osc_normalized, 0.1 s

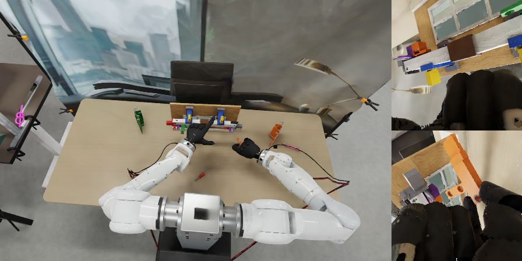R 423 -200 155, 41 15 -90, -52 -77 -37, 16, tips -17 -139 201, -14 -159 195, -21 -125 110, -6 -125 109, 8 -117 98. L 468 -16 237, 42 -58 -70, 85 -2 53, 93, tips -70 79 200, -52 215 201, -19 123 108, -9 124 93, 8 116 92. Camera -135 20 1262, 50 2 -86, 7 -100 2

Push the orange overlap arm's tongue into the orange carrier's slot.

[-0.043, 0.101, 0.075, -0.039, -0.035, 0.147, 1.00, 0.000, 0.000, 0.000, 0.000, 0.000, 0.000, 0.000, 0.000, 0.000, 0.000, 0.000, 0.000, 0.000, 0.000, 0.000, -0.003, -0.004, 0.000, 0.001, 0.000, -0.005, -0.99, 0.000, 0.000, 0.000, 0.000, 0.000, 0.000, 0.000, 0.000, 0.000, 0.000, 0.000, 0.000, 0.000, 0.000, 0.000]
